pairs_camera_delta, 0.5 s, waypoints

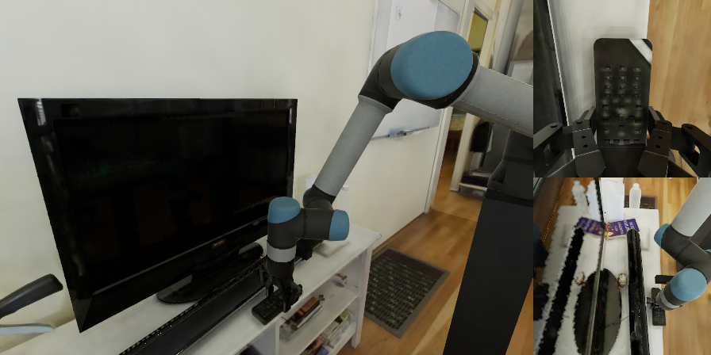R 32 343 723, -3 94 34, 71 26 -65, 52. Camera 868, 0 -96 -29

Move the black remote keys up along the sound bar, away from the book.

position x=-1 y=-2 z=-1 rotation rx=+0.0 ry=-0.1 rz=+0.2 grip=+11
